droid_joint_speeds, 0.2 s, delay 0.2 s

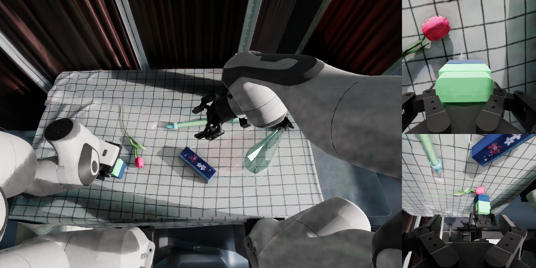R joints 30 -14 -15 -155 66 130 7, 365 -13 220, -3 76 -64, -100 -4 0, 85. L joints 1 -8 16 -174 8 167 70, 285 321 60, 0 -1 -100, -96 28 0, 59. Camera 37 -19 868, 41 -1 -91, -5 -100 -1

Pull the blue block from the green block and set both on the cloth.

[0.00, 0.00, 0.00, 0.00, 0.00, 0.00, 0.00, 0.00, 0.09, -0.61, -0.04, -0.01, 0.08, -0.61, -0.04, 0.77]
